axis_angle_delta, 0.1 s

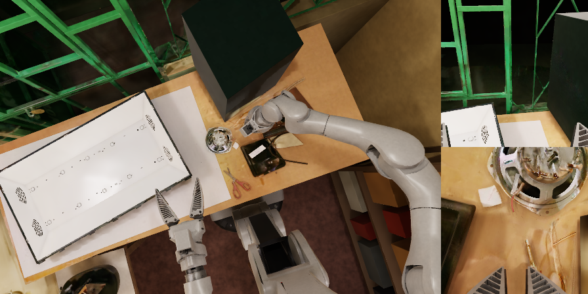R 524 -52 44, 2 17 -99, 93 36 9, 19. L 368 260 344, 94 0 -34, -1 -100 -1, 119. Camera 381 120 1167, 8 -3 -100, -28 -96 0

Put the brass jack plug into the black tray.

right position: 0.6 0.1 -0.1; rotation: 0.18 -0.43 0.89 0.5; gripper: 1.8
